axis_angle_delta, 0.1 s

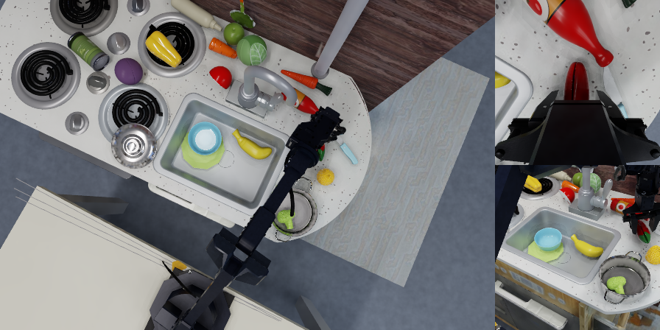R 434 -83 96, 6 -8 -100, 61 -79 10, 39. Camera 243 -9 905, 10 4 -99, 43 -90 0

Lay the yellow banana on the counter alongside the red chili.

position: -2.1 1.9 2.8; rotation: -0.24 -0.15 0.96 8.5; gripper: 4.7
